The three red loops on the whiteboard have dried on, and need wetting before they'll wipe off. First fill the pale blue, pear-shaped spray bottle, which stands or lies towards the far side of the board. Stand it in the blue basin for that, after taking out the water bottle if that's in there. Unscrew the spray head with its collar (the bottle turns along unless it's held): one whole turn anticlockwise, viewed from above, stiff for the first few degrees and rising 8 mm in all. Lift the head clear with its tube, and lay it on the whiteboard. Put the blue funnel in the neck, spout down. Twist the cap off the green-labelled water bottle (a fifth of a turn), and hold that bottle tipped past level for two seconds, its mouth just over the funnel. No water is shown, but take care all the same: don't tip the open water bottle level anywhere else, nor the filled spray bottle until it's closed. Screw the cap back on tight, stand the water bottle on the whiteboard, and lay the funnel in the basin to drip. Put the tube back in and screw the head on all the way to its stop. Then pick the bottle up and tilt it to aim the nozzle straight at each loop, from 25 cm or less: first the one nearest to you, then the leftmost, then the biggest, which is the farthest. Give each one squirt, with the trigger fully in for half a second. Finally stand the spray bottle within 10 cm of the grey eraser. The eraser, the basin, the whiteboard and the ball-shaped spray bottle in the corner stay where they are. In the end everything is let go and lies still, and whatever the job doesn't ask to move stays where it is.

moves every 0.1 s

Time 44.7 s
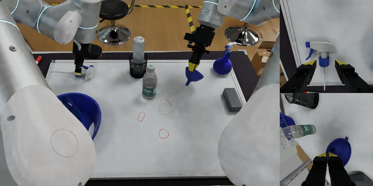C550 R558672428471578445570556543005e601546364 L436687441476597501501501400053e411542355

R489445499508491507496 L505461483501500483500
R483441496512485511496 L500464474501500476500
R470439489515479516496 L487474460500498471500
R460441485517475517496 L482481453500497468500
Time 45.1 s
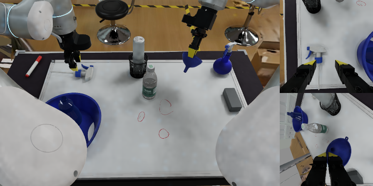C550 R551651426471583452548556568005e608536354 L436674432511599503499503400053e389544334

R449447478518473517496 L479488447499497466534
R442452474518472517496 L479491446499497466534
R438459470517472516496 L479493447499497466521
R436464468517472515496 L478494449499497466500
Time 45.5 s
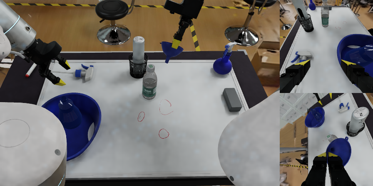C550 R531635418468587462505541591005e617533344 L430670411555583502500502400086e365564302

R434471467518471514496 L477495451499497466500
R433474466518470513496 L476496452499497466500e487547435
R433479464518470512496e502505503 L474498453499497467500e494544445
R432481465519470511496e498506509 L474501452499497468500
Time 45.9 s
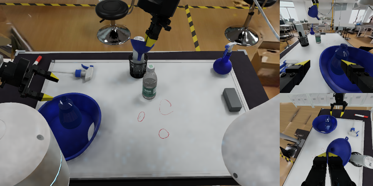C550 R506626407466590473462513591005e620536344 L424667391588547501500502400086e360583278

R433488463518469509496 L480503457499497471500
R431489463518469509496 L485505462499497474500
R431493463519469508496 L499506473499498482500
R432496463519469507496 L510508482499498488500
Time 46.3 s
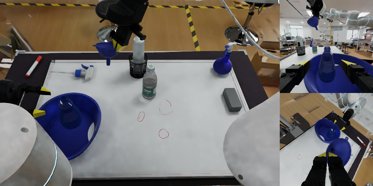C550 R481623395465592484427484566005e615540352 L421668378598517503503500400086e361597267

R432501463518469505496 L519503491500500494500
R433506465518469504496 L522502496
R437516467519469504496 L517500499
R442524469518470503496 L513499499
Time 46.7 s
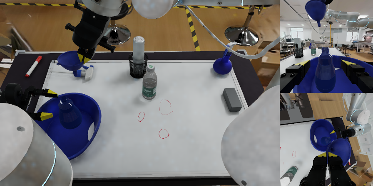C550 R457627383464593495409466523005e602544364 L428669377599514503503501400086e362600266

R457533474514476501496e459509525 L506500499
R468537481511481501496e465509520 L503500499
R484534490506489500496
R493530494501495500496
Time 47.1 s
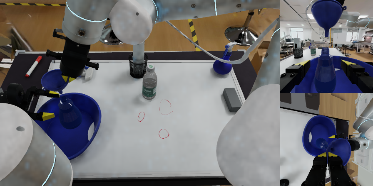C550 R445640377463593500407463496005e590548371 L429669377599513503503501400086e362600266

R499520500
R502515501
R501507501
R500503501
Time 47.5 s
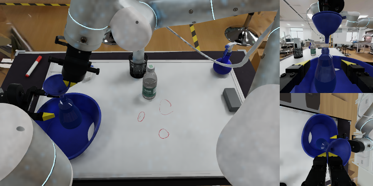C550 R446644377463593499407463496005e588549372 L429669377599514503503501400086e362600266

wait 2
R501502501
R501503502
R501504503
R501506504
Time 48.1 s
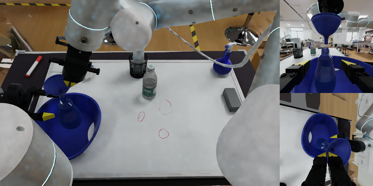C550 R446645377463593499407463496005e588549372 L429669377599514503503501400086e362600266

R501508503
R501509503
R501510502
R501510501
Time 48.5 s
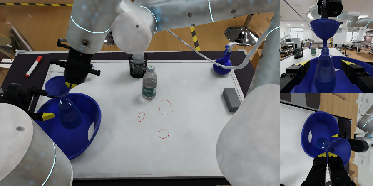C550 R446648378463593499407463496005e587550373 L429669377599514503503501400086e362600266

R501512500
R501513500
R501513500
R501512500
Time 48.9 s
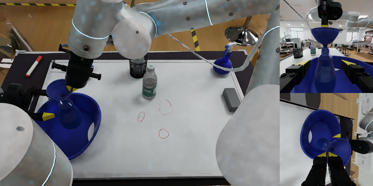C550 R446652378463593499407463496005e586551374 L429669377599514503503501400086e362600266

R501509501
R501507501
R501504501
R501502500
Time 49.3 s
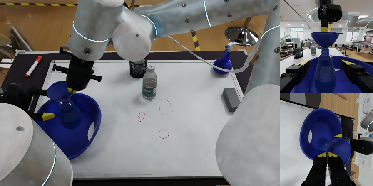C550 R446654378463593499407463496005e585552374 L429669377599514503503501400086e362600266

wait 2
R501501501500500500518
R501501501500500500518
R500501500500500500514
hold
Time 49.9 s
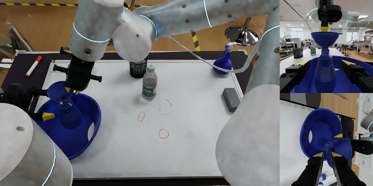C550 R446654378463593499407463496021e586552374 L429669377599514503503501400086e362601266

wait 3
R502496500
R503492500
R508481501499501500500
R511470501
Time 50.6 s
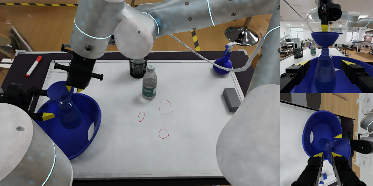C550 R448651378464593498407464497022e588550372 L429669377599514503503501400086e362601266

R520462506498508498536
R528458509496515496536
R539463518493525494523
R548471525491532493505
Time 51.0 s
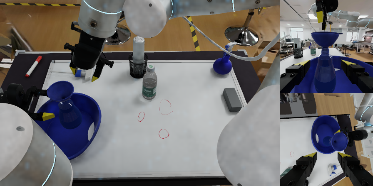C550 R461637382470595498408472526057e598541364 L429669377599514503503501400086e362601266

R558488532492536491500
R562499536492538490500
R564510537492538489500
R563513540493539489500
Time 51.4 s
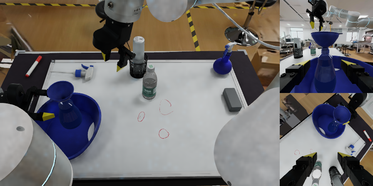C550 R483638395483599499433489574057e604530352 L429669377599514503503501400086e362601266

R564514540495540489500
R565514540497540489500
R559511536498536490500
R553509532499532491500
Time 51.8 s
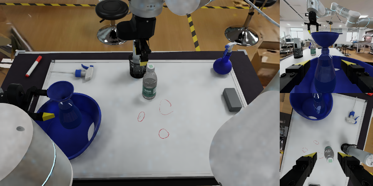C550 R506643409496600499481500598057e601522346 L429669377599514503503501400086e362601266

R538505523499521494500e503498496
R526502515500513496500e509505500
R509499509500506500500
R503500503
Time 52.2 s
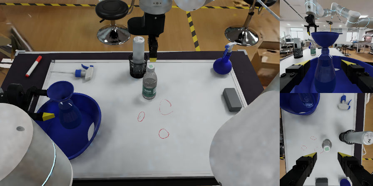C550 R514644415501600499497501600057e602522345 L429669377599514503503501400086e362601266

hold
hold
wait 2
R499506500
R499512500
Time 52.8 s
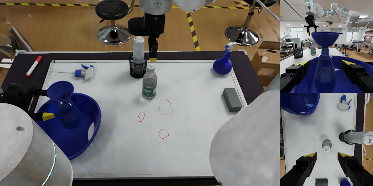C550 R514645415500600499497501600057e602523346 L429669377599514503503501400086e362601266

R499524500
R499532499e501517517
R500534498e502519518
R499530498
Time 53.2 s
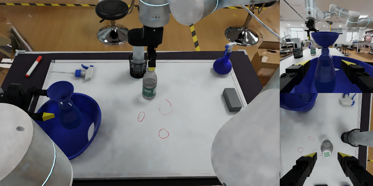C550 R514655415501600499497501600057e602528351 L429669377599514503503501400086e362601266

R500520500
R501512500
R501505501
hold
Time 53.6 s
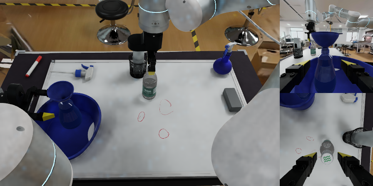C550 R514661414501600499497501600057e601530353 L429669377599514503503501400086e362601266

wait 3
R500498501
R500497502
R500498501500501500460
R500498501501501500460
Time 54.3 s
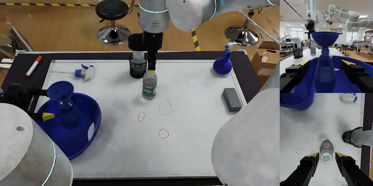C550 R514660415501600499498501600037e601530353 L429669377599514503503501400086e362601266

R500499500501500500460
R500499500500500500470
R500499500500500500470
R500499500500500500470
R500495500 L496499499
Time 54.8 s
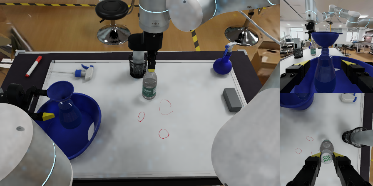C550 R514660415501600499498501600030e601530353 L429669377599513503502501400086e362600266

R500491500 L491498499
R499479501 L480496503
R498470501 L470495507500499500500
R491460502e508492487 L470490522500499498500
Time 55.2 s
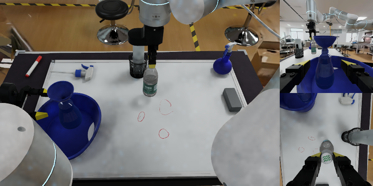C550 R514653414502600498498502600030e602527350 L422667378599511502502500400086e361600268

R485455502e505492489 L475486535500499497500
R467456503 L492481553501500496500
R455460503 L504478563501500494500
R441472501 L513479562501501494500
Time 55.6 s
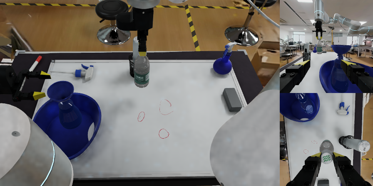C550 R502638414501600499499501600030e599525350 L420660397600504503503499400086e360604281

R433482500 L514482556502501495500
R429491499e466519536 L508487540501500497500
R428494499e467527539 L505491526501500498500
R424495499500498502490 L500496513
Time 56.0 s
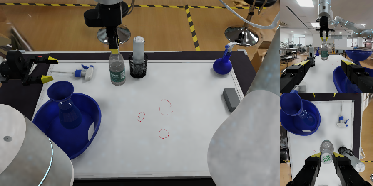C550 R477636413502600499499501600030e585531362 L423656410600500503503500400086e362608293

R425495500500498502490 L499498506
R427496500e456531532 L499498502
R427495500e456538532 L499498501
R429492499500499503490 L499498501
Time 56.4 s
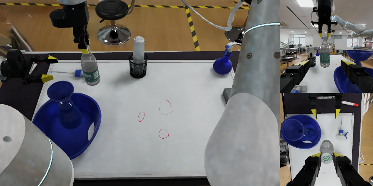C550 R452637412503600499498501600030e568542373 L423655411600500503503500400086e362609294

R437491499500499503490 L500498501
R456491500e473531516 L500499501
R470491501e485531515
R481492499
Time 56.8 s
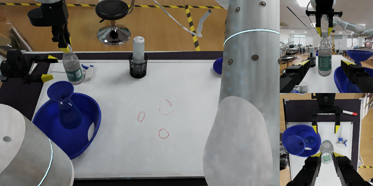C550 R437635412502600499497501600030e557552379 L423655411600499503503500400086e362609294

R490494499
R497496500
R499497500
R499497500
R499498500
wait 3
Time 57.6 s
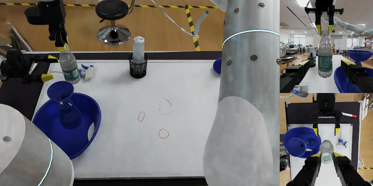C550 R436634412501600499497501600030e557553380 L423655411600499503503500400086e362609294

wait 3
L503500500500500500492
L507500500500500500492
L515499500500500500495
L522499499
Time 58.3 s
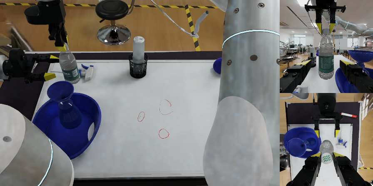C550 R436634412501600499497501600030e557553380 L426655412600500504504500400079e362609294

L528499497
L531499497
L529499497
L526499496
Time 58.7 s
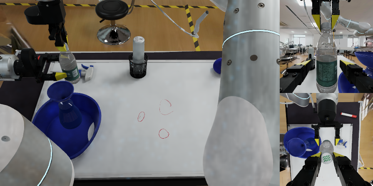C550 R436634412501600499497501600030e557553380 L436655412600500504504501400079e362610293

L518500496
L512501496
L506502498499500500460
L503502498499500500460
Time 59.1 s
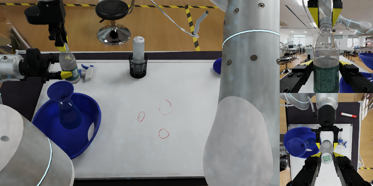C550 R436634412501600499497501600030e557553380 L440654412600500503503500400066e362611293

L501501498500500500460
L501501498500500500460
L501501498500500500460
L500501499500500500460
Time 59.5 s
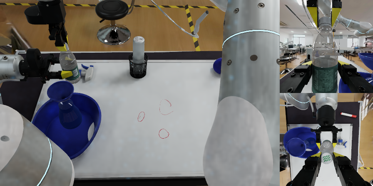C550 R436634412501600499497501600030e557553380 L440655412600500503503500400059e362611293

hold
hold
L501501499
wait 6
R500500500500495500490
R500500500500489500490
R500500499500477500490e503517506
R500499499500467500490e503522508
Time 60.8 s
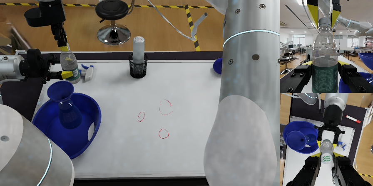C550 R437634412502600500471501596030e557556380 L440655412600500503503500400059e362611293

R496499498499460501490
R497499498500455501490
R498499499500453500490
R499499499500453500490e500521506
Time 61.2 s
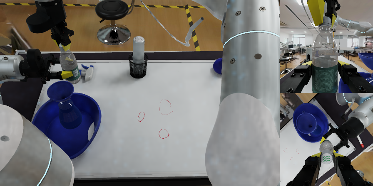C550 R436634412502600501417501555030e557560382 L440655412600500503503500400059e362611293

R499498499500454500490e501523506
R497498498498453501490
R499494499499458501490
R500492499500463500490
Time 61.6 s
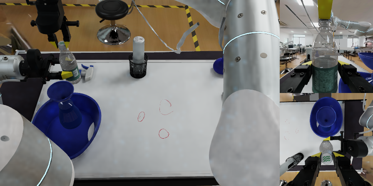C550 R436632411501600501400501492030e558565383 L440655411600500503503500400059e362611293

R501490500500474500490e499507502
R500487500500485500490e498508502
R498490499500493500490
R499495500
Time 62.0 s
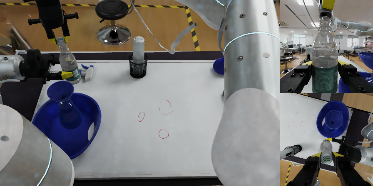C550 R436628411501600501404501472030e557567384 L440655411600500503503500400059e362611293

R499498500
hold
R501502501
R501502501
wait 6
R505498501
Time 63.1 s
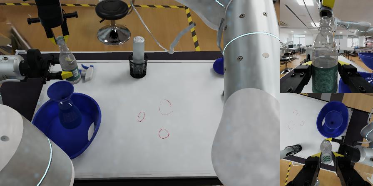C550 R436627411501600501404501471030e558567384 L440655412600500503503500400059e362611293

R509495501
R525490503
R538486505
R550487509 L500499498503500500490
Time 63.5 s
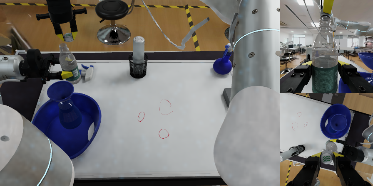C550 R446623412500600501404500471030e566562382 L440655411600500503503501400059e362611293

R553491509 L500498497507500500490
R541497505 L500494493515500500490
R528499503 L501491490522500500490
R512501500 L501487487528500499490
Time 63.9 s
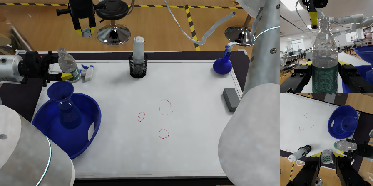C550 R459621414501600501404502472030e578556379 L441653408600500503503527404059e362614289

R504500499 L501485486532500499490
L500484486532500499490
L499484487532500500490
L499486491532500500490
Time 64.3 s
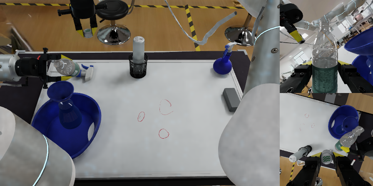C550 R460621414501600501404502471030e579556378 L441648403600499502502568427059e364620282

L499488495533500499490
L499489500533500499490
L499490503532499500490
L498488505532499500490
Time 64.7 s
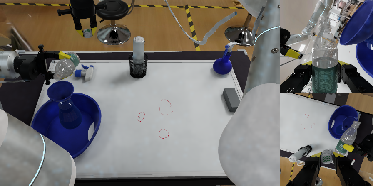C550 R460621414501600501404502471030e579556378 L442645403600499501501595468059e367628280

L497486504532500500490
L498483502533500500490
L497480500533499499490
L498480497529499499490
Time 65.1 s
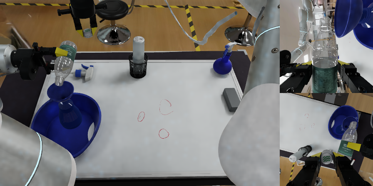C550 R460621414501600501404502471030e579556378 L441639403600499500501599515059e369633279

L499481496525500500490e503506494
L499485496518500500490e501502496
L500490497511500500490
L500496498504500500490
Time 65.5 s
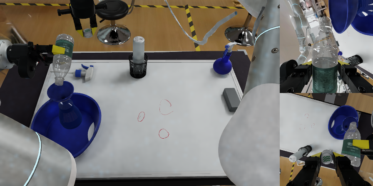C550 R460621414501600501404502471030e579556378 L441634402600499500501593537059e370635278

hold
hold
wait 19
L500502500497500500490
L500505501493500500490
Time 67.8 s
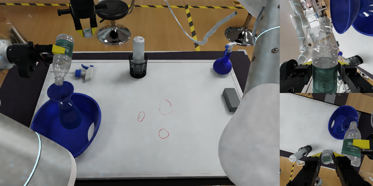C550 R460621414501600501404502471030e579556378 L441634402600499500501594534059e370635278

L500511503485500500490
L499516506478500500490
L500520506472500500490
L500522505468500501490
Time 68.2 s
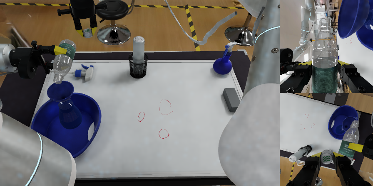C550 R460621414501600501404502471030e579556378 L441639403600498501502600500059e368631279

L500521501467500501490
L500519499467500500490
L501515497467500500490
L501513496467501501490
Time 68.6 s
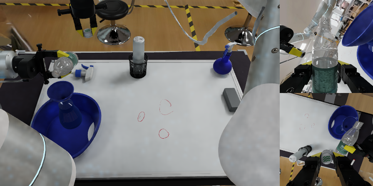C550 R460621414501600501404502471030e579556378 L440644403600498502503588452059e366625280

L501511498468501501490
L503510502468500500490
L503513506468500500490
L503515509468501500490
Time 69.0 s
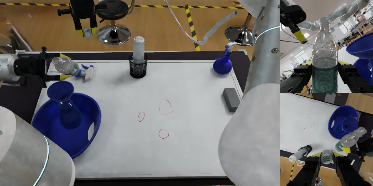C550 R460621414501600501404502471030e578556378 L441647404600498503504556417059e363618283

R494502500 L501516513467501501490e495478524
R487503499 L499517515467501501490e496478525
R470506496 L499517513471501501490
R456508494 L499517512474500501490
